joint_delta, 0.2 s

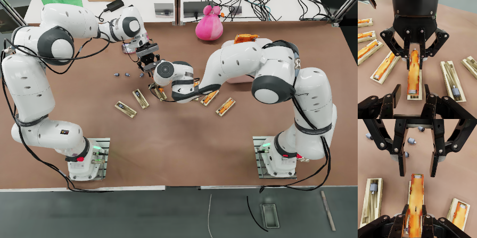R joints 60 37 2 -98 -35 152 63, 376 126 92, 36 18 -91, 45 -89 0, 24. L joints -8 34 -24 -99 -18 109 131, 443 161 122, -54 -27 -80, -46 89 1, 44. Camera -233 21 1052, 38 -1 -93, -2 -100 0

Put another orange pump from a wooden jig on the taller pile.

R436453520428505556406476 L499414539412541568396501
